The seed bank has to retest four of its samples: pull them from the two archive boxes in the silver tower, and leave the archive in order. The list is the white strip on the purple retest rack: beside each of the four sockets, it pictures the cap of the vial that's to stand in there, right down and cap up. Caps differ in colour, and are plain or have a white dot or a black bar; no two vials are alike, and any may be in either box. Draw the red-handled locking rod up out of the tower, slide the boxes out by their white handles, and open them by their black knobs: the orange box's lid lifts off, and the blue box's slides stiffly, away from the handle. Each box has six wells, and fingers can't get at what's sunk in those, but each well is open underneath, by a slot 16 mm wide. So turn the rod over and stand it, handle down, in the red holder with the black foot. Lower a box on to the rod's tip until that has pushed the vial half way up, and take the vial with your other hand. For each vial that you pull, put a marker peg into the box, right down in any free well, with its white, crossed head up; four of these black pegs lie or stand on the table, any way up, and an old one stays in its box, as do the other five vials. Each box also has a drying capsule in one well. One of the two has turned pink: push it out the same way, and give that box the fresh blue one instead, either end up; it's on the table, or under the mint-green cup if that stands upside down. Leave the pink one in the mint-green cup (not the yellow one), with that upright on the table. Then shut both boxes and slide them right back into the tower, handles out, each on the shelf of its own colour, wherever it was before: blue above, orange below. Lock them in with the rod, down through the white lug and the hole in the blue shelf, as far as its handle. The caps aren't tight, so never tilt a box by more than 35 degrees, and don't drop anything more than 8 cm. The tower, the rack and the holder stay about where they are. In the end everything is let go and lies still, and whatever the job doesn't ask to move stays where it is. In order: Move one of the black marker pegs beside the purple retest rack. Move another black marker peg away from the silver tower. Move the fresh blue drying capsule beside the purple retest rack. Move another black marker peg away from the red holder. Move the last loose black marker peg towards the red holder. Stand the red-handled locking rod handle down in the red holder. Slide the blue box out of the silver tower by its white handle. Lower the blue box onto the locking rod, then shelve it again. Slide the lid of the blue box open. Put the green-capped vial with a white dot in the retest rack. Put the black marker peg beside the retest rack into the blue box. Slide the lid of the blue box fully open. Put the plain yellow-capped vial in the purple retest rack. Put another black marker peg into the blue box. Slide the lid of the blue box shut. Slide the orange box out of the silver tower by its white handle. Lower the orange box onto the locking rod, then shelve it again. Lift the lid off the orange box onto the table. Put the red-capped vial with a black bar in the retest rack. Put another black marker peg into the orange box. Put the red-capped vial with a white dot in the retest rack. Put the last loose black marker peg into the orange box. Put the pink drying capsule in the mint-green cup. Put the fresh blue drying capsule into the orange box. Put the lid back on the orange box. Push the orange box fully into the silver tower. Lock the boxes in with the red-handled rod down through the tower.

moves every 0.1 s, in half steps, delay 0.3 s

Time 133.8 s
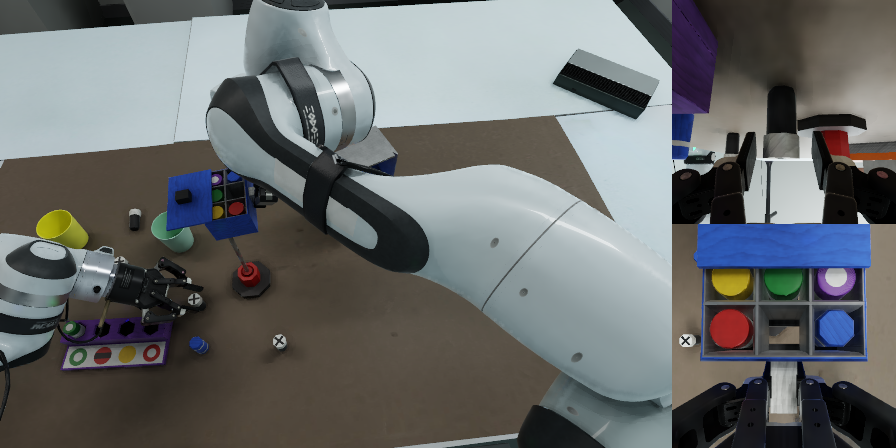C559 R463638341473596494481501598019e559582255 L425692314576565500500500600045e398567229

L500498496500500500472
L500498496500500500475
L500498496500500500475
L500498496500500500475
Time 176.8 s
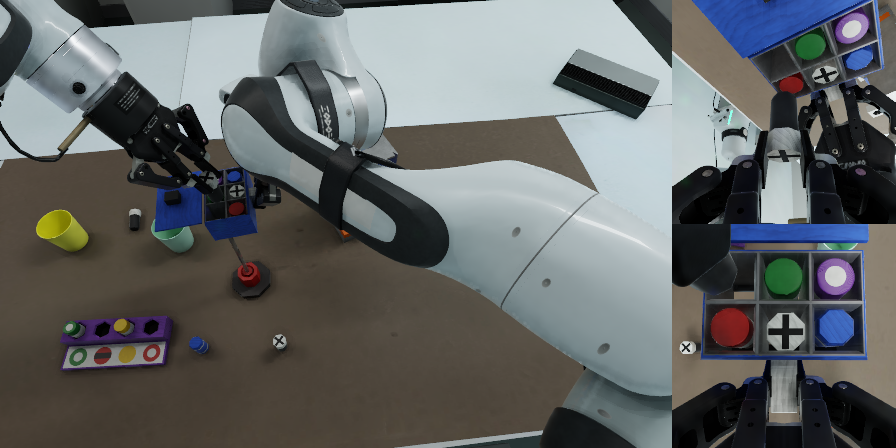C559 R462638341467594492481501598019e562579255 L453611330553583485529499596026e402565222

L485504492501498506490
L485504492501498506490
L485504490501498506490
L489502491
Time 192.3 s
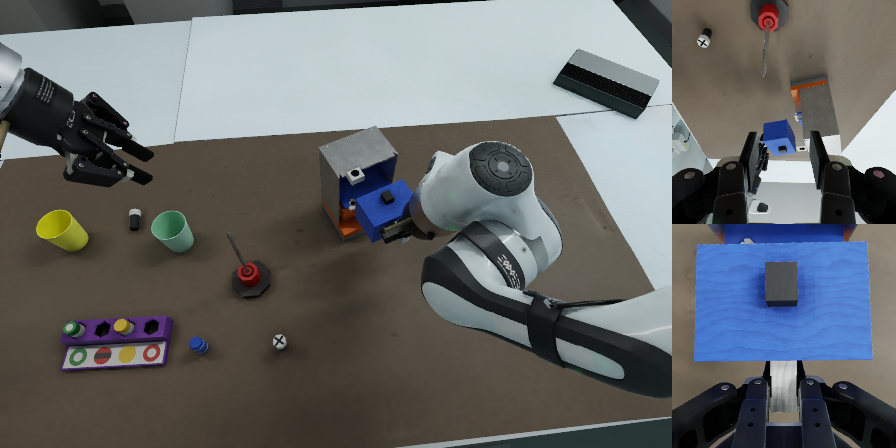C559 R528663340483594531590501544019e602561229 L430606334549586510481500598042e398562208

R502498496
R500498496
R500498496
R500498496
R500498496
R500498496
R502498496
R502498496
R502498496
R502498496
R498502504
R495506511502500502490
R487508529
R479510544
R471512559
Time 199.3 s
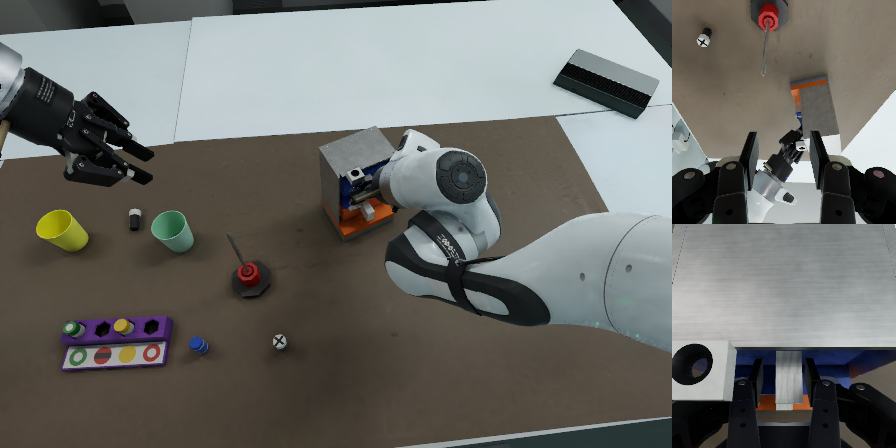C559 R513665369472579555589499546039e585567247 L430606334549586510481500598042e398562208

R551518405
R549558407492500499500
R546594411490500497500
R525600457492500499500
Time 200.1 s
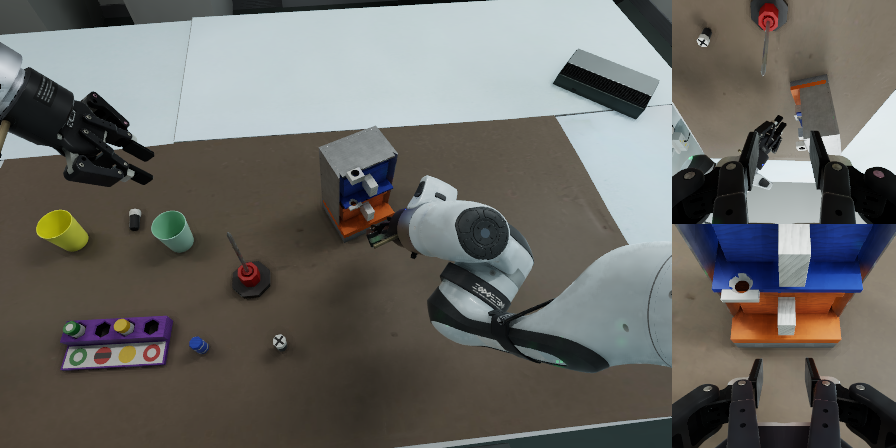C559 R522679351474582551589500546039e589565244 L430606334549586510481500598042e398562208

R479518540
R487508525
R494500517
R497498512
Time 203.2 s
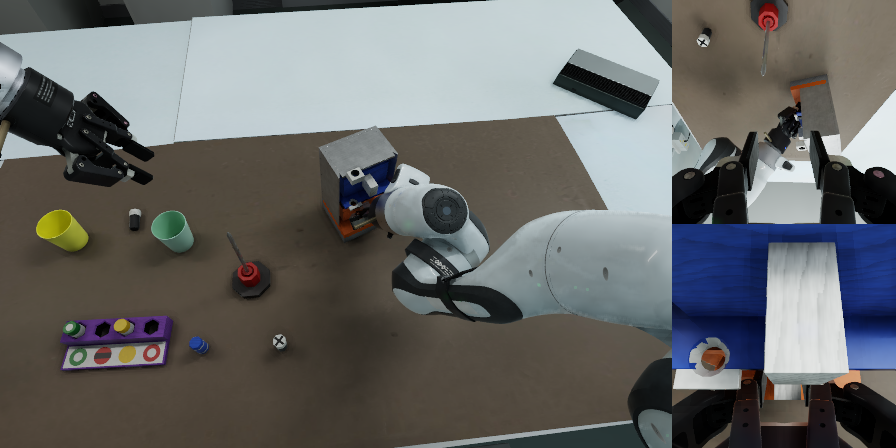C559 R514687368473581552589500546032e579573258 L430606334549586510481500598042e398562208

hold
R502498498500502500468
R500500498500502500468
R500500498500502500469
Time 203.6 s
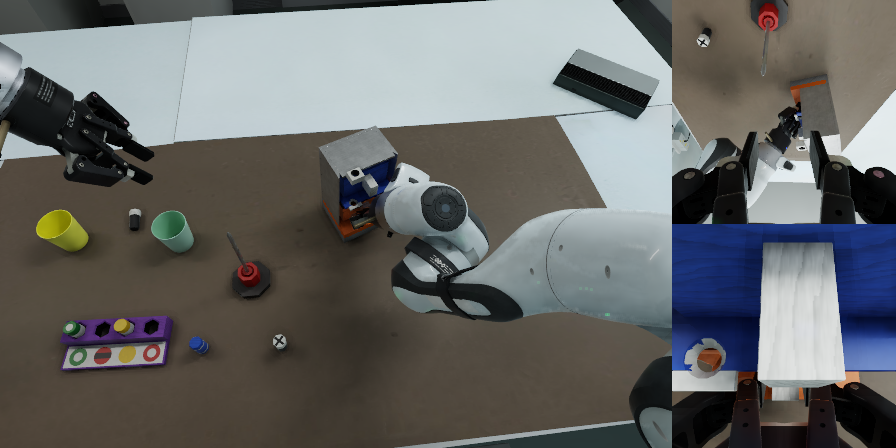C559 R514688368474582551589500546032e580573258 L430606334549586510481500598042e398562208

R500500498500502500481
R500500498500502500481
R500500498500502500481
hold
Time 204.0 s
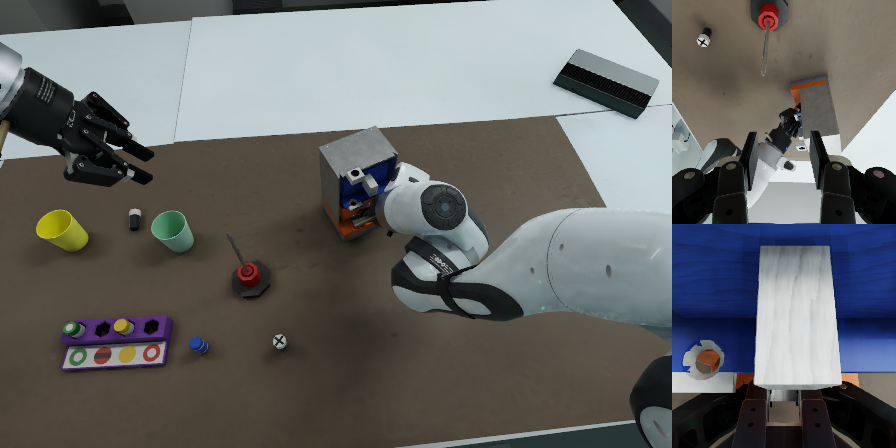C559 R514688368474582551589500546019e580573258 L430606334549586510481500598042e398562208

hold
hold
hold
R507500489
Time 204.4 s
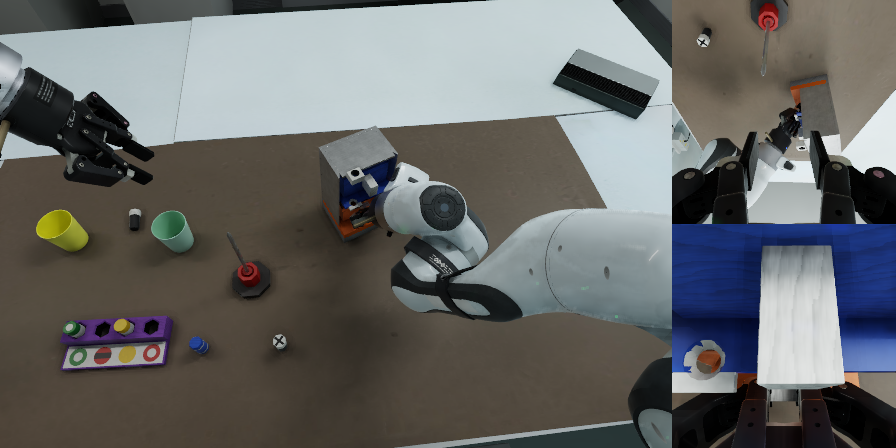C559 R514688368474582551589500545019e579573258 L430606334549586510481500598042e398562208

R513500477
R518500466491498495490
R526502453483498492490
R531502441471498487490
R535504436464498482490
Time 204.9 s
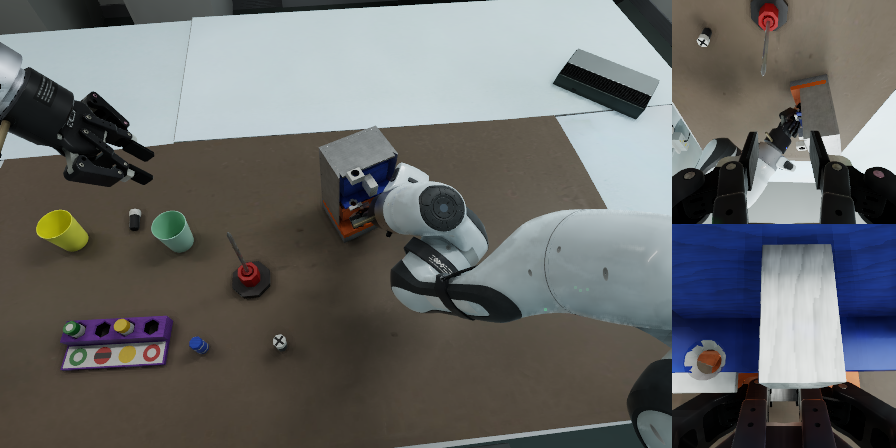C559 R514688368475582551590500544019e580573257 L430606334549586510481500598042e398562208

R533504437462496480490
R531504443462496480490
R521504460473494487490
R511504475485494494490
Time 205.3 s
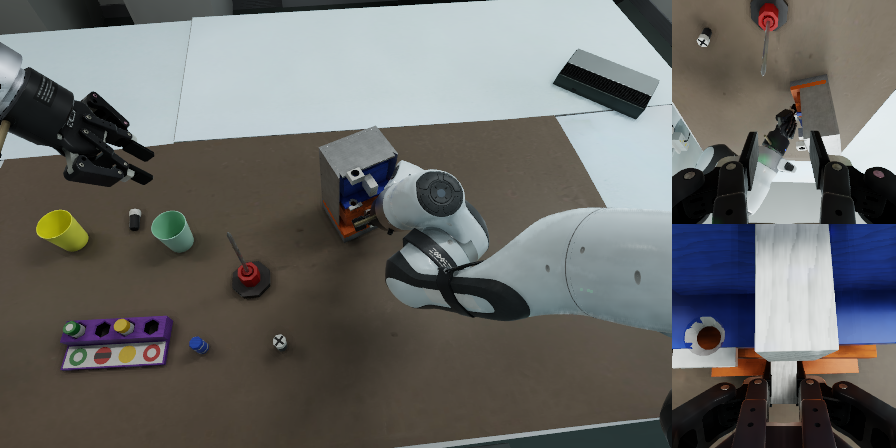C559 R518688361482590538590500543019e583571255 L430606334549586510481500598042e398562208

R506504487492494499490
R505504489494494499490
R505504489494494499490
R505502489496496500490
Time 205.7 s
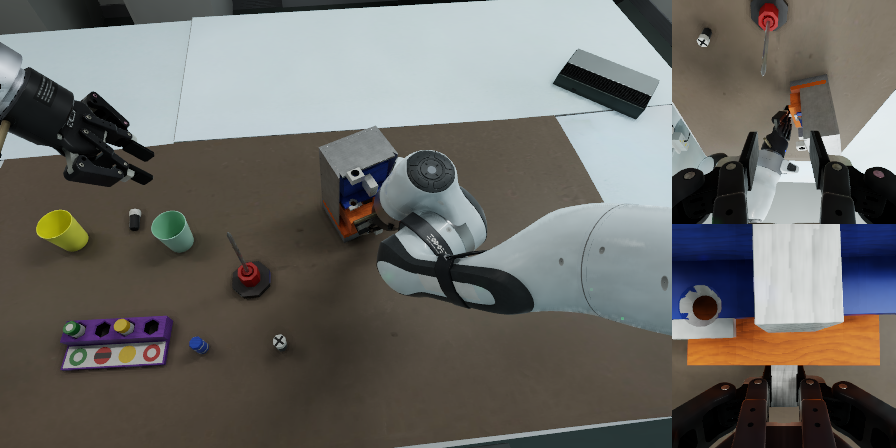C559 R519688358487595530590499543019e584570254 L430606334549586510481500598042e398562208

R503502490
R503502492
R501502492
R501502492
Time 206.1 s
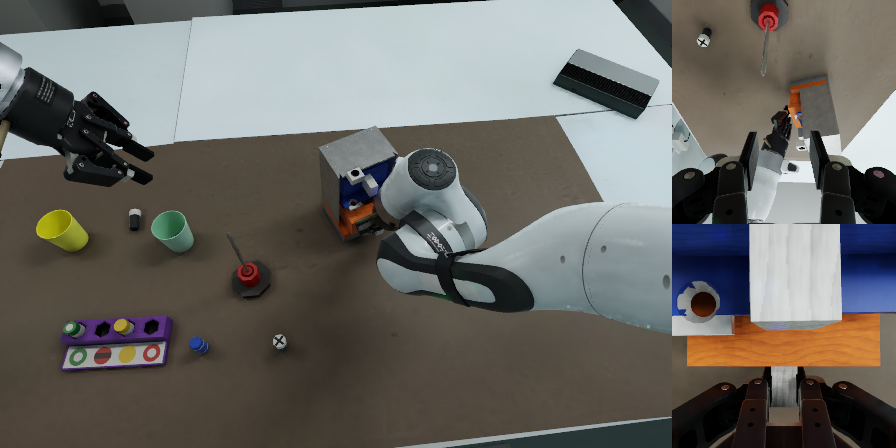C559 R520688357486595528590500544019e584570254 L430606334549586510481500598042e398562208

R501502492
R501500494
R501500494
R500500496
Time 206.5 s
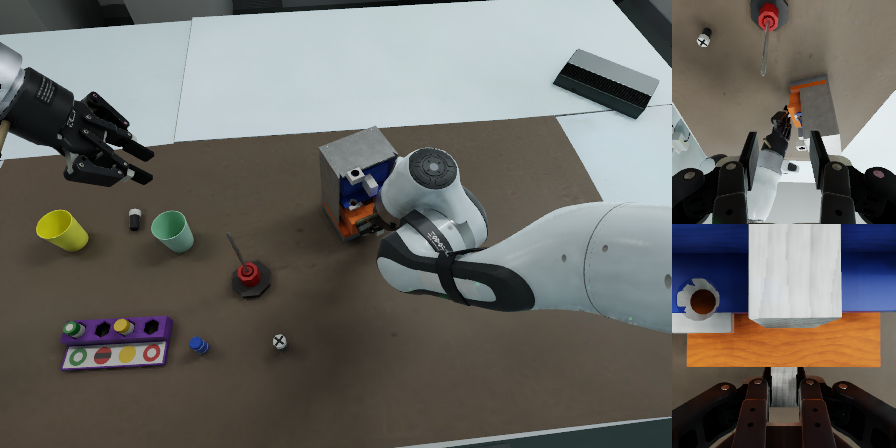C559 R520688357486595528589500545019e584570254 L430606334549586510481500598042e398562208

R500500496
hold
hold
hold
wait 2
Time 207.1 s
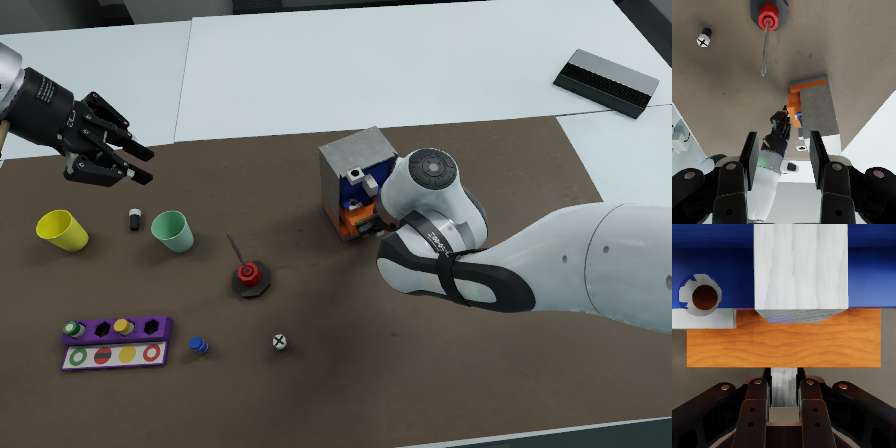C559 R520688356486595527589500545019e584570254 L430606334549586510481500598042e398562208

hold
R500500502500500500514
R500500502500500500510
R500500502500500500510
R500498504
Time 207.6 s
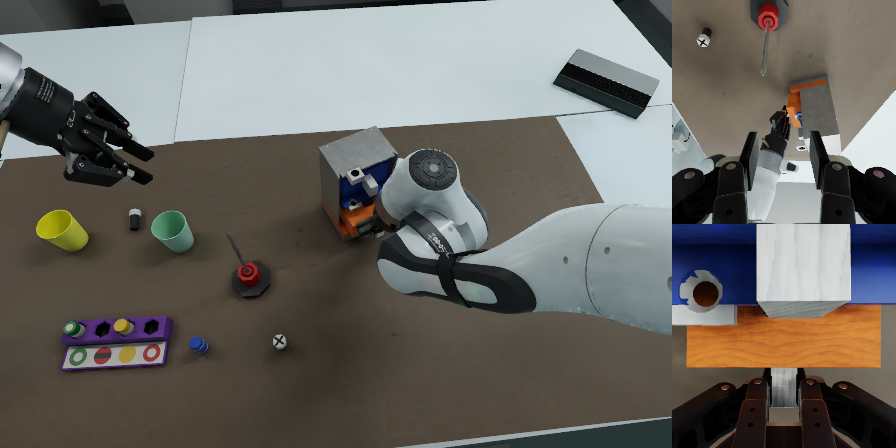C559 R520688356486595527589500545019e584569254 L430606334549586510481500598042e398562208

R497492508
R495490509
R495490509
R495492509
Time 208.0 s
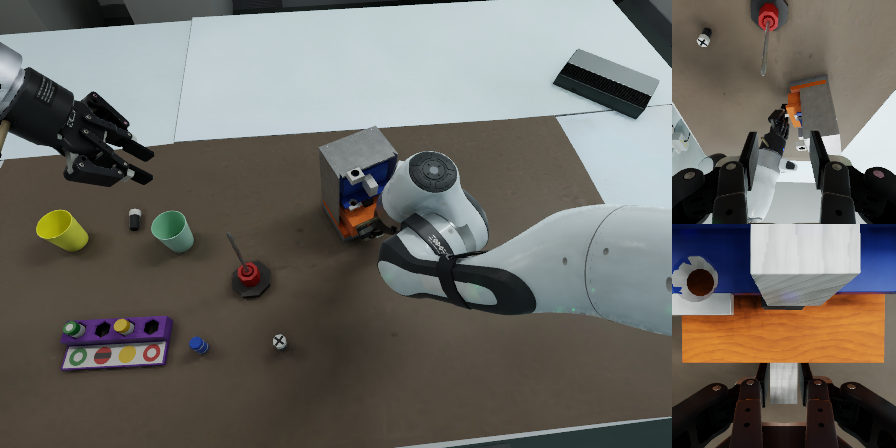C559 R521689355487596526589500545029e584569253 L430606334549586510481500598042e398562208

R497494510
R497498508
R499500506
R500502504
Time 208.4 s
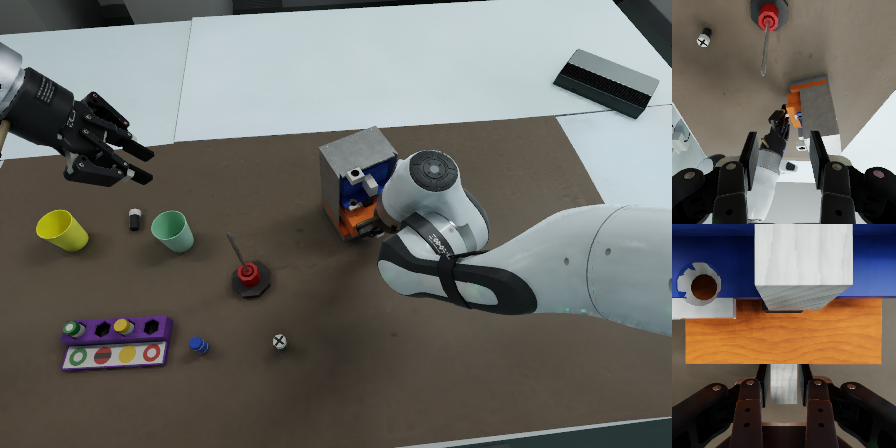C559 R520688356486595527589500545029e585569253 L430606334549586510481500598042e398562208

R500504502
R500504502
R497504506
R495504511
R492504515
R490506519
R490508519
R490512517
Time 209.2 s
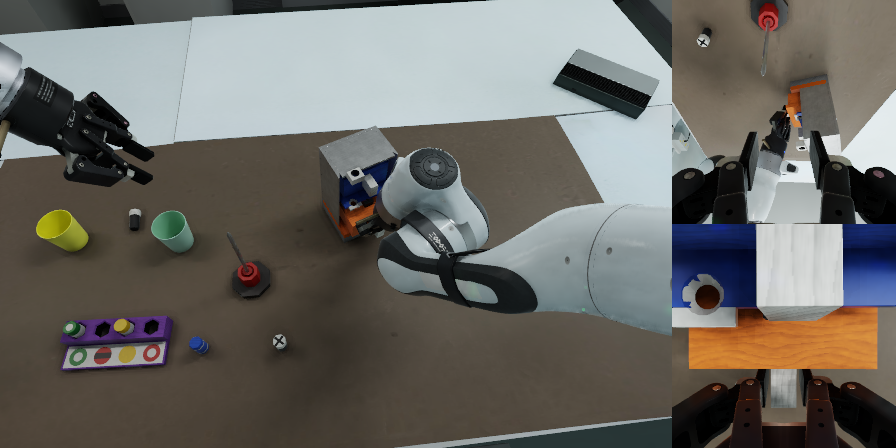C559 R520687357486595528589500545029e585569253 L430606334549586510481500598042e398562208

R490512515
R492512515
R492512515
R492512515
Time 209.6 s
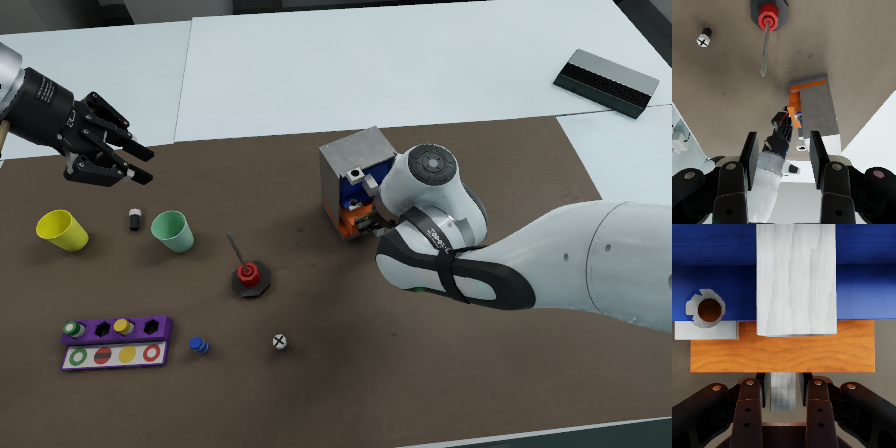C559 R519687358486595528589500545029e584570254 L430606334549586510481500598042e398562208

R492512513498498500471
R493512511498498500471
R495512509500498500472
R495510509500500500481
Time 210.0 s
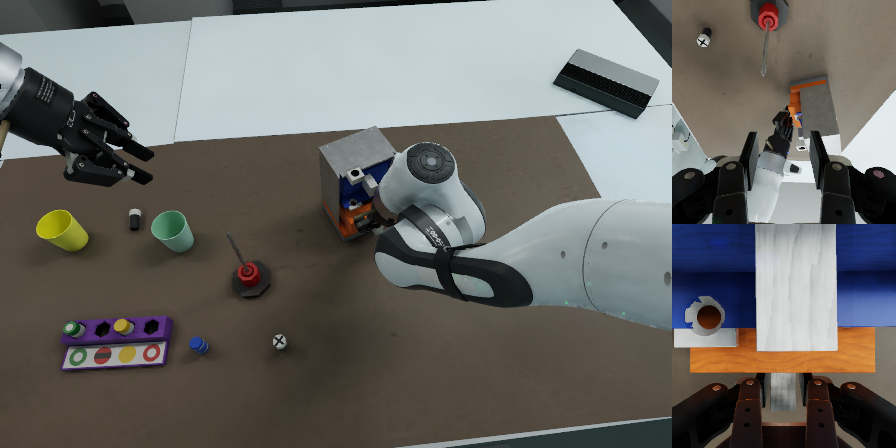C559 R519687359486595528589500545028e584570255 L430606334549586510481500598042e398562208

R495510509500500500481
R495510509500500500481
R495510509
R495510509
R495510509
R495510509
R495510509
R495510509
R498508504 L520500500
R500506496 L542500501
R506502487 L586500502500502502500
R513500475 L624500504
R518498466 L652500509502500504500
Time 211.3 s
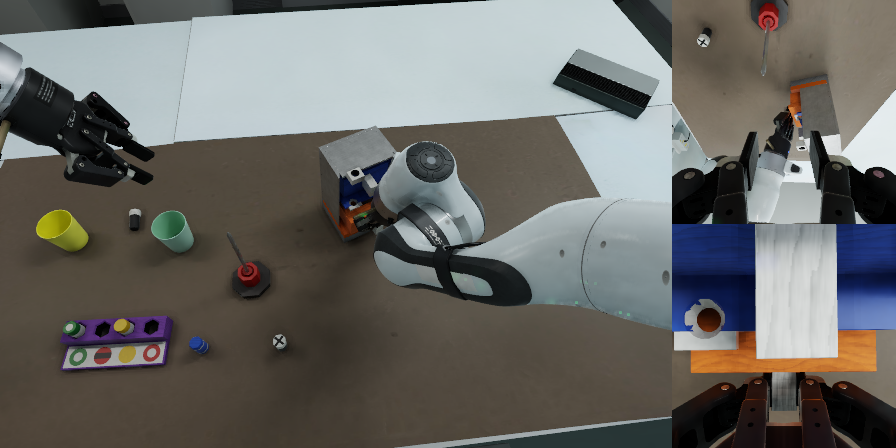C559 R519687359486595528589500545019e584570255 L431606334549586509482500598042e399562208

R523496456 L662504512
R531494437 L661506516501498506500
R541494420 L657506520499498508500
R552492399 L642508524501498508500
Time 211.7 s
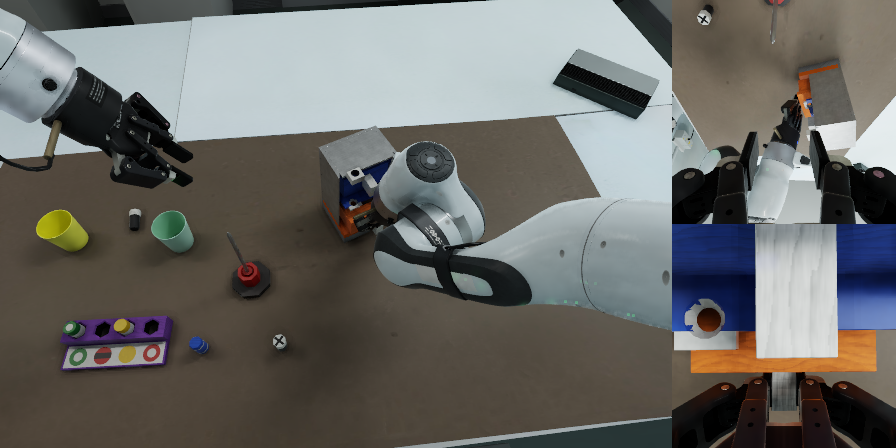C559 R519687358486595528589500545019e584570254 L452606332550586508483500599042e401562209

R559488386 L632512527501498506500
R561476374502490500490 L587530528
R561466370502482500490 L547544528
R546436374504464500490 L515536524
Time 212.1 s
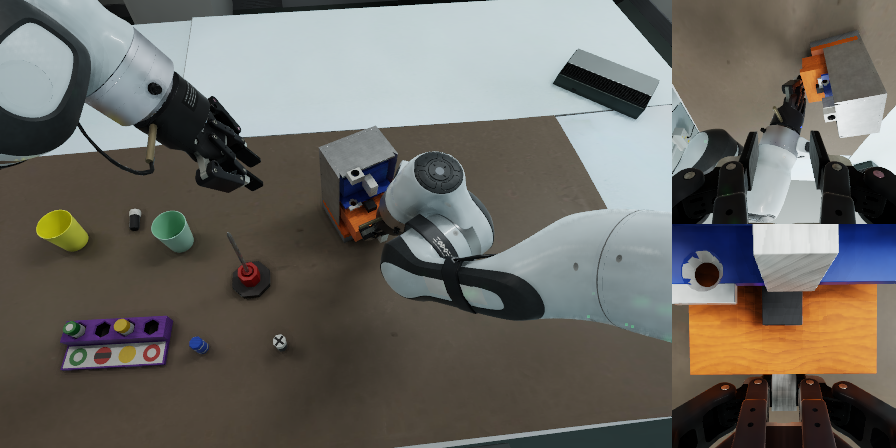C559 R523688351486595527590500545019e587567248 L475607331548588507483501599042e404563213

R531412383506450503490 L502522520
R503388406506440503490 L498510514
R482376426506436501490 L499502510
R462372447506434501490 L499502510
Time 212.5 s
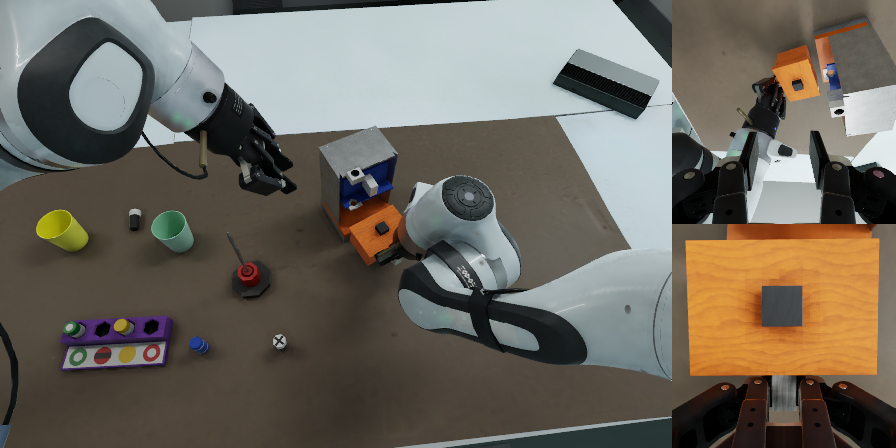C559 R528684335483596523582501558019e592563236 L481612334548588507483502599042e406564217

R448374462504432502490 L499502510
R436378479504432502490 L499502508
R428380492502434502490 L502502504
R421382505502434502490
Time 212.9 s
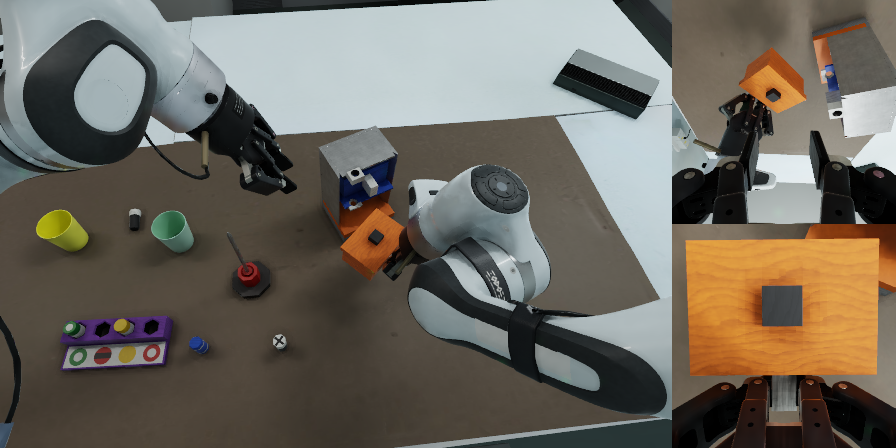C559 R523668326475596516557501582019e598561225 L481612334547588508483501599042e406564217

R412382514502434502490
R402392533502434500490
R392402548500434500490
R388420568500442498490
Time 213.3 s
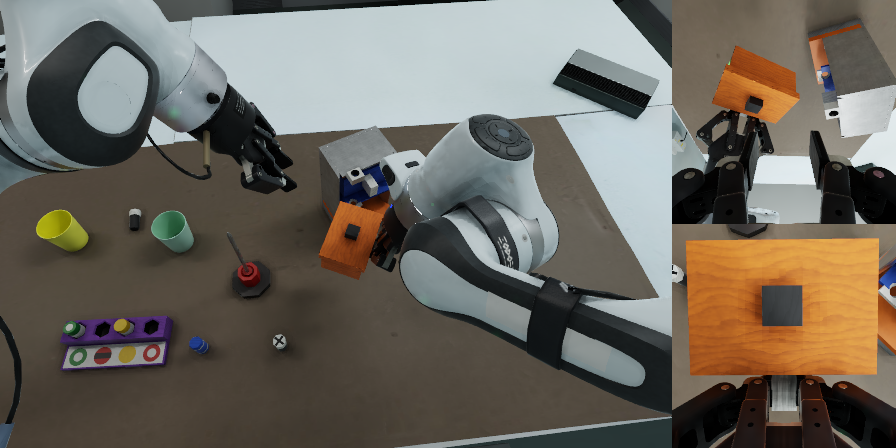C559 R512650324470595507525500597019e599561226 L481612335546588509482499598042e407564217

R388436584498448498490
R413470577498464498490
R439498561498476500490
R467508541498488500490
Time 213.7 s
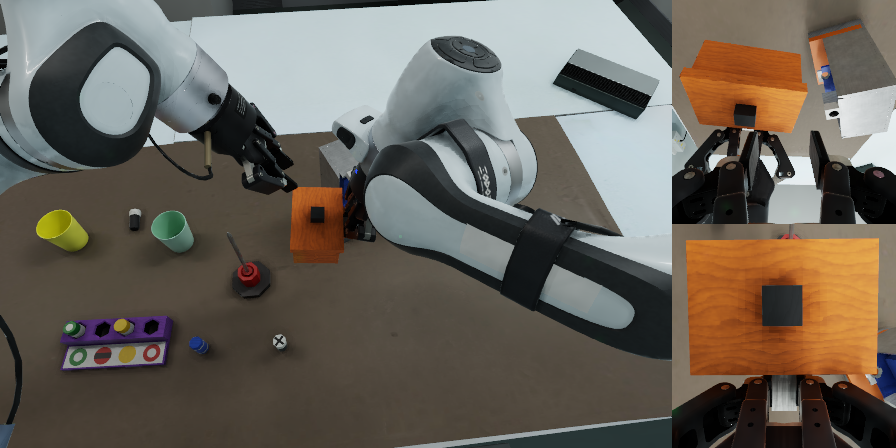C559 R497636330469595498492499600019e591563235 L481612335546588509482500598042e407564217

R488502521
R501488508
R506480503
R508478501
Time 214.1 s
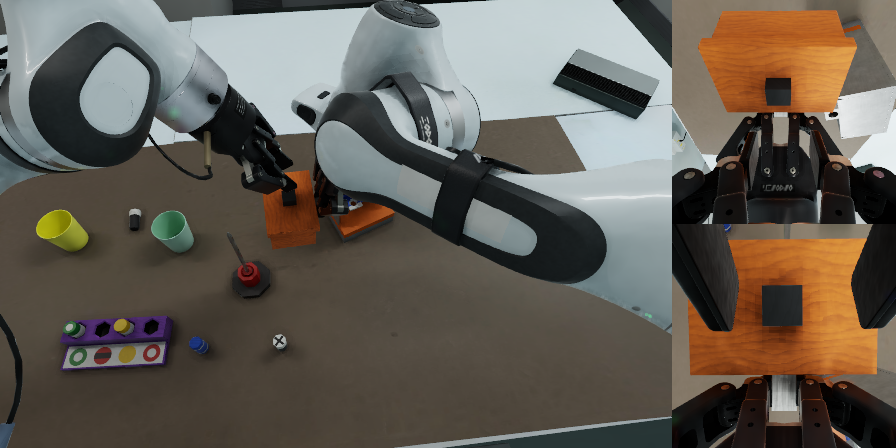C559 R488639337470595494481500598019e583567246 L481613335546588509482500598042e407564217

R510482501
R510486499
R508490499
R506494497
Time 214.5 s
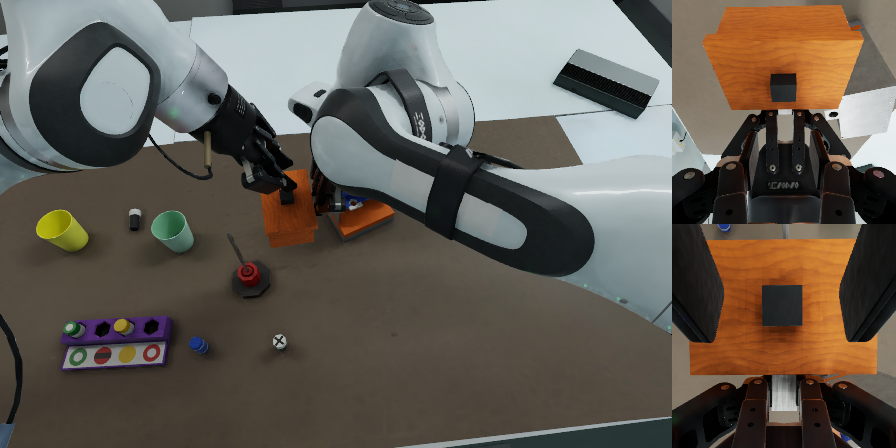C559 R488637338470595494481500598019e582568247 L481613335546588509482500598042e407564217

R505496494
R505498494
R504500496
R504502496
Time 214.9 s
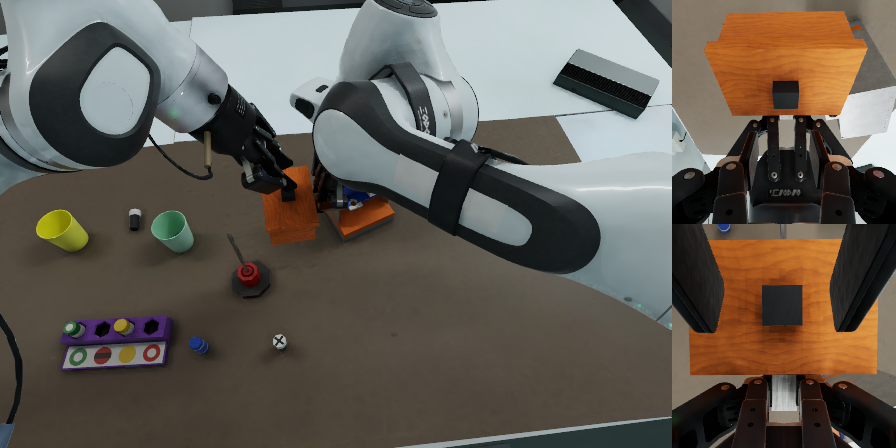C559 R488636338470595494481500598019e582567247 L481613335546588509482500598042e407564217

R502504496
R502504496
R502504496
hold
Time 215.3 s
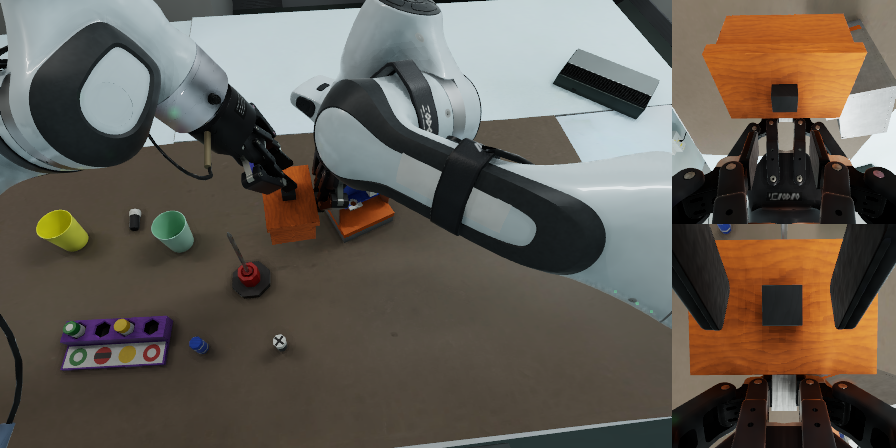C559 R489636338470595494481500598019e582567246 L481613335546588509482500598042e407564217

hold
hold
hold
R496500502
R496500504
